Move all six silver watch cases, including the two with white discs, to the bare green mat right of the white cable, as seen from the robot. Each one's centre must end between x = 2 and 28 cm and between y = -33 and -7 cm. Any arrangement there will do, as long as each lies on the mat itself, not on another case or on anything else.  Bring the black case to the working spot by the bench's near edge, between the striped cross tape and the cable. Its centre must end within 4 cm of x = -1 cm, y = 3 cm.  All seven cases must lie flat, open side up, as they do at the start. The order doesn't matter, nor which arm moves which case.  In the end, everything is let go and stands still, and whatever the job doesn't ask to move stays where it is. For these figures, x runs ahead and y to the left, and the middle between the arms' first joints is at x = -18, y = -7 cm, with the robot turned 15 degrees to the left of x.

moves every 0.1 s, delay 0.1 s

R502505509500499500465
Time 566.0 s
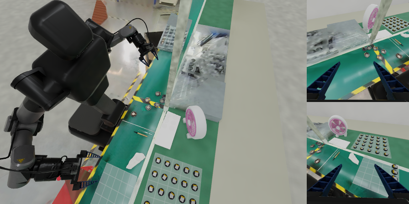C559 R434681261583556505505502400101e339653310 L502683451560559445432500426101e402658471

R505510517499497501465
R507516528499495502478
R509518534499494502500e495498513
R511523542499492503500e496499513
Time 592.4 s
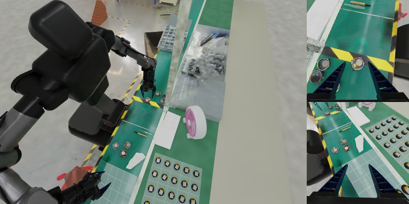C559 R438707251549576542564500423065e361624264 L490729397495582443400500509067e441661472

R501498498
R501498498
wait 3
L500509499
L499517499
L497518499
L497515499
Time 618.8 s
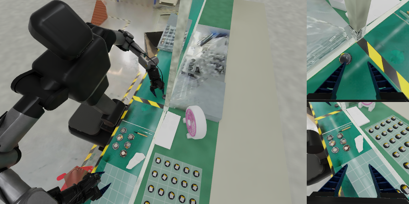C559 R438706251549576541564500423065e361624264 L517730403529582450414500449065e449653477

L528499503
L515500500
L504500499e500504496
L498501499
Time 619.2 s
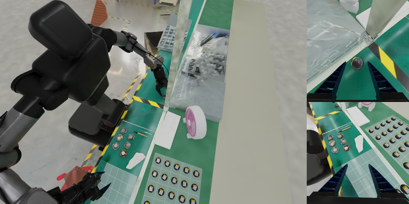C559 R438706251549576541564500423065e361624264 L527730405531582451415501447065e455653474

hold
hold
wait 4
L500508499
L500516498
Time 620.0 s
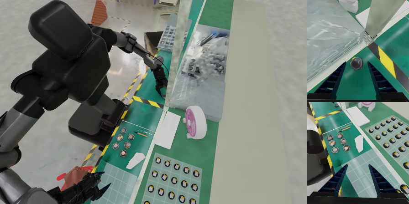C559 R438706251549576541564500423065e361624264 L527730405531582451415500447065e454654473

L499517499
L500514499
L501510499
L500507498
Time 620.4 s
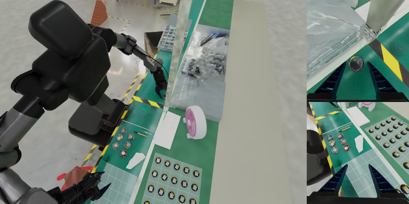C559 R438706251549576541564500423065e361624264 L526737405531582451415500447065e454656471

L501503498
hold
hold
hold
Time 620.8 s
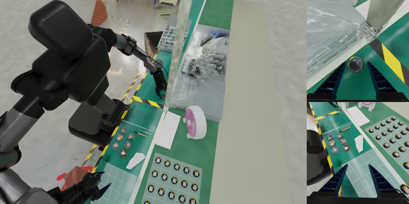C559 R438706251549576541564500423065e361624264 L526738404531582451415500447065e454657470

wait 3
L500500500500499500460
L500500500500499500460
L499500500500500500460
L499500500500500500460
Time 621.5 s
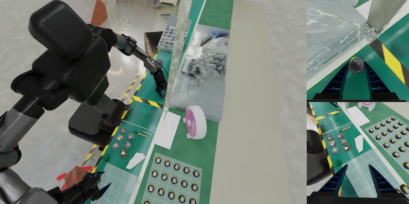C559 R438706251549576541564500423065e361624264 L527738404531582452416500446044e454657470

L499500500500500500460
L499500500500500500460
L499491501
L498481501
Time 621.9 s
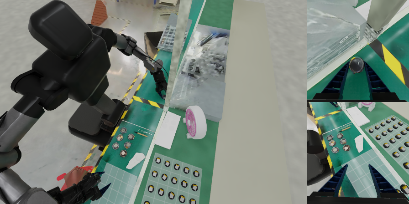C559 R438706251549576541564500423065e361624264 L526737404531582451415500447044e454657471

L490476501500502500490
L479476499500504500490
L464487495501507500490
L455496491501510500490
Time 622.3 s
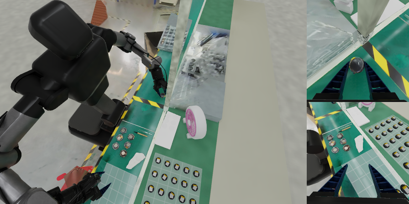C559 R438706251549576541564500423065e361624264 L520728402529581450413500450044e451654475

L445501483500514501490
L443501477500517500490
L443501473501518500490e486507499
L444500471501518500490e489511495
